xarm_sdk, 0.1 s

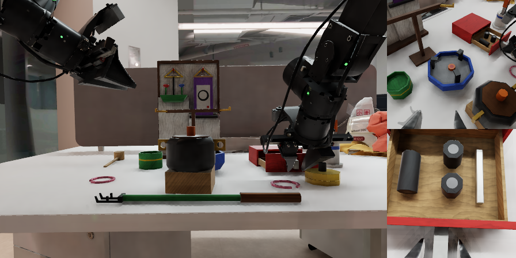R 481 -214 21, 62 1 -78, 2 -100 0, 27. L 407 123 189, 66 -63 -42, -69 -72 0, 28. Camera -32 -14 118, 100 3 -3, 3 -100 -2
right.set_servo_cartesian([480.8, -214.4, 20.6, -180.0, -38.7, 0.9])
right.set_gripper_position(267)
left.set_servo_cartesian([406.7, 122.5, 188.6, 179.7, -65.2, -43.4])
left.set_gripper_position(270)

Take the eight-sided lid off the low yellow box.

right.set_servo_cartesian([486.4, -215.0, 24.6, -179.9, -39.9, 0.7])
right.set_gripper_position(291)
left.set_servo_cartesian([406.9, 122.7, 188.6, 179.7, -65.2, -43.4])
left.set_gripper_position(276)
